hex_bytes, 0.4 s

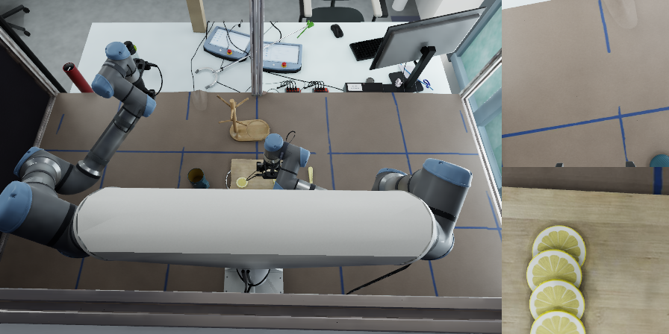R 72 1455 642, 0 100 -1, -100 0 0, 76. L -491 1142 843, -1 100 0, 98 1 -18, 60. Camera 1516, -2 91 42, 100 2 0

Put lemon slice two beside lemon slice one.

7F77DD90A8028017F922B80080080080080080050E
